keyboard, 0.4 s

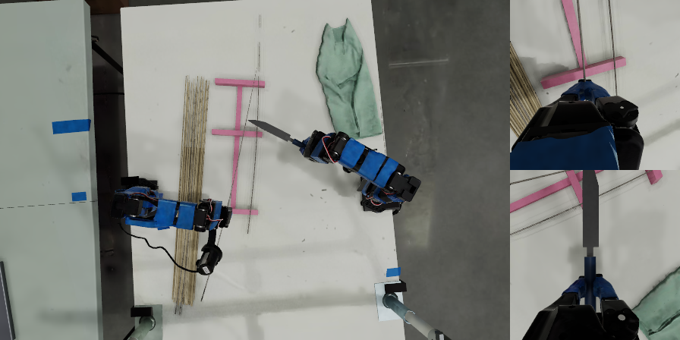R 142 705 105, -22 97 13, 46 -1 89, 15. L -56 724 -72, 26 97 -3, 93 -26 -25, 2. Camera 809, 1 100 6, 100 -1 0

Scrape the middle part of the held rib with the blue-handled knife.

R> d9 r3 w11 i2 q2 l1 x15 L> a23 f16 w25 q9 j8 x2
